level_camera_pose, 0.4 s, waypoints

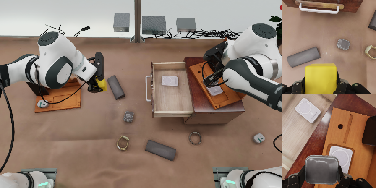R 356 716 432, -4 99 10, 83 -2 55, 63. L -183 751 423, 31 95 5, 13 2 -99, 51. Camera 1021, 2 89 45, 100 -2 0
R589679358496599510583498555063 L454688356531595505513502401051

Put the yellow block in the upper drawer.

R596678350495599510587500549023 L472687359531595503507501400011
